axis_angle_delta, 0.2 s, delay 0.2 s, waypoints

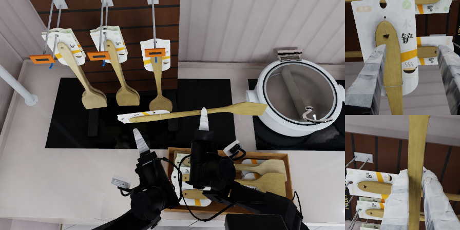R 382 81 384, 99 -8 9, 9 -7 -99, 15. L 307 263 391, 88 46 10, -10 -2 99, 49. Camera 72 161 1042, 42 2 -91, 3 -100 0

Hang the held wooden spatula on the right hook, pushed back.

right position: -0.3 -0.4 0.3; rotation: 0.97 -0.13 -0.20 4.2; gripper: 0.0
left position: 0.5 -0.4 -0.4; rotation: -0.05 0.55 0.84 0.7; gripper: 5.0
